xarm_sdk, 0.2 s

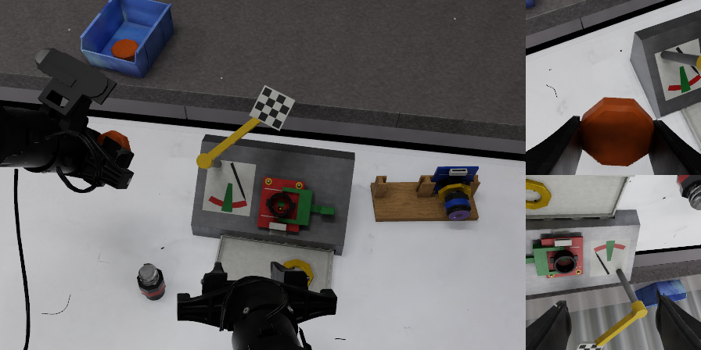R 289 20 174, 72 31 -62, -27 95 16, 56. L 406 213 211, 59 -22 -77, -39 -92 -4, 43. Camera 18 -46 758, 57 10 -81, 18 -98 0
right.set_servo_cartesian([289.1, 20.2, 174.5, 165.8, 50.1, -175.0])
right.set_gripper_position(474)
left.set_servo_cartesian([406.2, 213.3, 211.1, -177.3, -39.2, -24.8])
left.set_gripper_position(370)

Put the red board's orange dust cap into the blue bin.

right.set_servo_cartesian([294.3, 36.1, 171.6, 168.4, 51.4, -172.0])
right.set_gripper_position(478)
left.set_servo_cartesian([430.6, 230.0, 218.3, -180.5, -43.8, -20.2])
left.set_gripper_position(0)
